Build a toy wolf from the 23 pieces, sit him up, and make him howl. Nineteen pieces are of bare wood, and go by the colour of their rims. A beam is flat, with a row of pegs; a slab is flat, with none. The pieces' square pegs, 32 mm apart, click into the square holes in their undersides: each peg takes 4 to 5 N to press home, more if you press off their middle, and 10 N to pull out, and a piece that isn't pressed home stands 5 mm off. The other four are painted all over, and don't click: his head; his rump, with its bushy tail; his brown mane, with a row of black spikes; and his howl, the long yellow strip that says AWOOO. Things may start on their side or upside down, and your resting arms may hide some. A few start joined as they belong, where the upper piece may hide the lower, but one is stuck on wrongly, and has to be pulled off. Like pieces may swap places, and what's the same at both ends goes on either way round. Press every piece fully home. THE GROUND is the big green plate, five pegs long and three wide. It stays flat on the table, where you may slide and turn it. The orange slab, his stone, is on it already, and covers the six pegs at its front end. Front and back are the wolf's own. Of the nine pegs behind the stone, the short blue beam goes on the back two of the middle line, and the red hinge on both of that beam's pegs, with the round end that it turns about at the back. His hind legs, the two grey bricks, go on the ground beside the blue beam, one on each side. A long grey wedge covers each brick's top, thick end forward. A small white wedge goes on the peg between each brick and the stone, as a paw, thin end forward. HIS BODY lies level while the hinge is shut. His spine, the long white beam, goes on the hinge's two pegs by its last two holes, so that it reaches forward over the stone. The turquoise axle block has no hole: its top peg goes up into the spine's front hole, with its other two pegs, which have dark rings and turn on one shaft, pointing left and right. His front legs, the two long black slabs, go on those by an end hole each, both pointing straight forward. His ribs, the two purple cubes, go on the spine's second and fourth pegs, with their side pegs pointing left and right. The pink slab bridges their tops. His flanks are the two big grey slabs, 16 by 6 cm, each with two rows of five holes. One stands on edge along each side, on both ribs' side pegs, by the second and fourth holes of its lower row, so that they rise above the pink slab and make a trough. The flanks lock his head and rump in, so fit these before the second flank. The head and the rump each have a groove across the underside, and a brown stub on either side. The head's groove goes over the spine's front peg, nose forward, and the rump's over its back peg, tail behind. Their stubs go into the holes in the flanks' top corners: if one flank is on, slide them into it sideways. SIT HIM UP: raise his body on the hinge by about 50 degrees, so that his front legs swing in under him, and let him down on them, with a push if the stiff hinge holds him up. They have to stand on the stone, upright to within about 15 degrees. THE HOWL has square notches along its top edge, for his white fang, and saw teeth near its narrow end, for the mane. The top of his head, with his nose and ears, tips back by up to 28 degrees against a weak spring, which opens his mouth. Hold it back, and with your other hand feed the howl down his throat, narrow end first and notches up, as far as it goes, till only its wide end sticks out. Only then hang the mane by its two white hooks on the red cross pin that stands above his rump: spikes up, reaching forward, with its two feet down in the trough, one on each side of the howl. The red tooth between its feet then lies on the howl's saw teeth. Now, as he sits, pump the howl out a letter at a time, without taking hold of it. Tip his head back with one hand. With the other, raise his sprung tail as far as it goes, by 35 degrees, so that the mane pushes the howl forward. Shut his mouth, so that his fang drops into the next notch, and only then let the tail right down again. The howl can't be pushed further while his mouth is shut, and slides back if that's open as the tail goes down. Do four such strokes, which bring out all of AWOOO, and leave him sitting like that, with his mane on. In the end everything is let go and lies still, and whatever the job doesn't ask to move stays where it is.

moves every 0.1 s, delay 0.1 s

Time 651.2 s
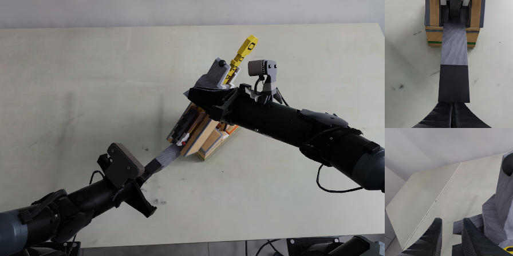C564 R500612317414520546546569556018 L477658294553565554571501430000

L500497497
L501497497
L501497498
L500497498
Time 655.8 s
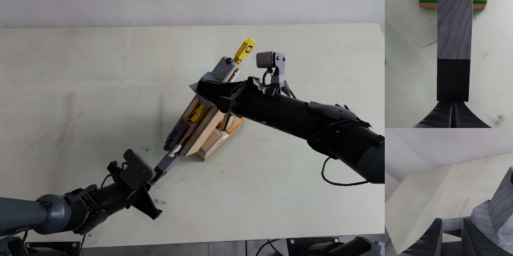C564 R504612321415522548549568554018 L477677293544577546571501430000

R498494499 L503506503
R499495499 L503503502
R499496499 L502501501
R499496499
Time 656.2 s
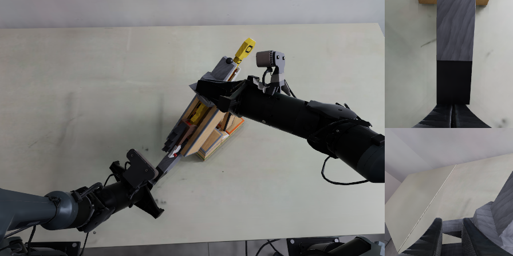C564 R504611320415522548549568555018 L478678294543578545571501430000

R499496499
R499496499
R499496499
R499496499
R499497499
R499497499
R499497499
R500497499
R500497499
R499497499
R500497500
R500498500
R500498499
R500498499
R500498500
R500498500
R500498499
R500498499
R500498499
R500498500
R500498500
R500498499
R496498495
R492499491500499500500
R491502491
R492504491
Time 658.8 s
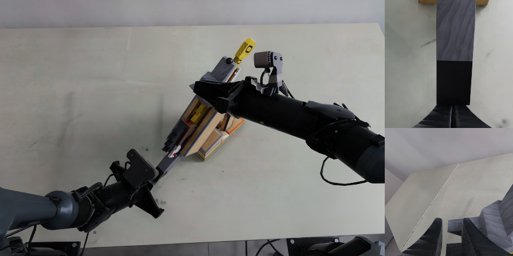C564 R502610319414521547547569555018 L478678294543578545571501430000

R494507492
R494510491
R497509493 L498490498501500498500
R499507496 L497479495503500496500
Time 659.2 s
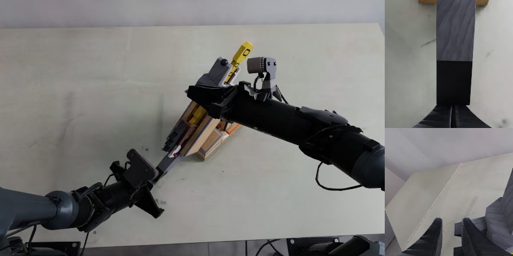C564 R500611317414520547546569556018 L478678294543578546571501430000

R501505498 L496470493504501494500
R502505498 L496466493506501494500
R502505498 L497465496506501494500
R501505498 L498465497506501494500
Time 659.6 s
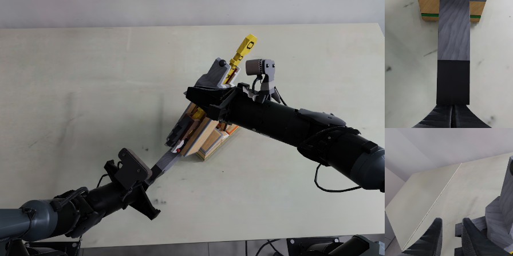C564 R499611317414520547546569556018 L477669293548573549571500430000

R501506498 L499466499506501495500
R502506498 L499469500505500495500
R502505498 L498483499
R501505498 L497495497
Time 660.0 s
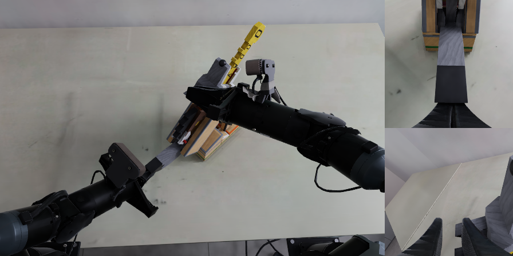C564 R499611317414520547546569556018 L478657294554564554571500429000

R504503500 L498497498
R508500503 L498498499
R510498505 L498498499
R510496506 L499498499
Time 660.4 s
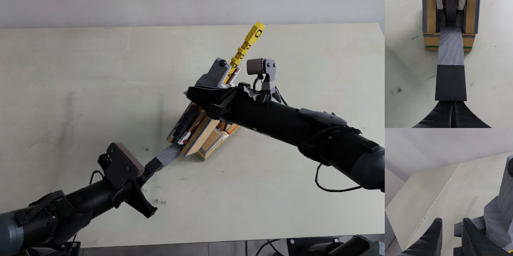C564 R500611317414520547547569555018 L478657293554565554571500429000

R509496507 L499498498
R509496507 L499498498
R506497504 L499498499
R503498501 L498498499
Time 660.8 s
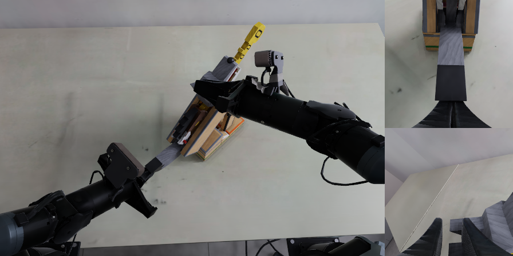C564 R504610320415521547548568555018 L478657293554565554571500429000

L497509497498500502500
L496521495496500504500
L495530496495500506500
L494537496493500507500
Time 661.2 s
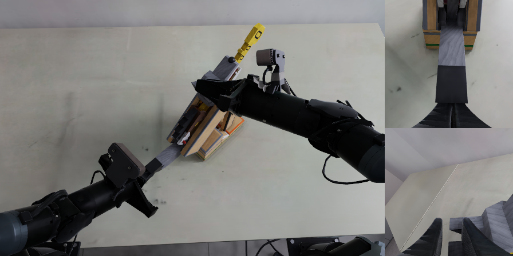C564 R504610320414522547548569555018 L478659294553566554571500430000

L494529494494500506500
L494528494494500506500
L494527496494500506500
L495526497494500506500
